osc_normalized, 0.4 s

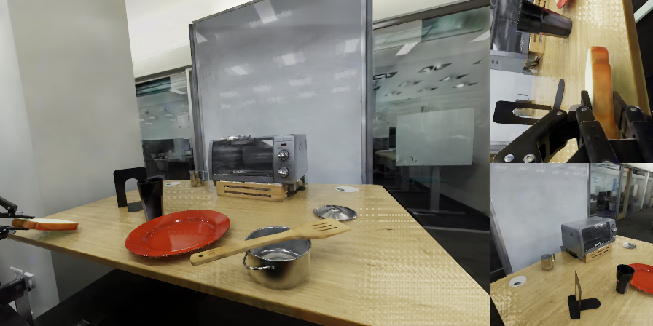R 267 329 53, 76 -58 -30, -39 -3 -92, 26. Camera 86 -478 250, 87 47 -13, 47 -88 -7

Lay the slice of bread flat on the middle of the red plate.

[0.002, 0.001, 0.001, 0.006, 0.005, -0.002, 0.63]
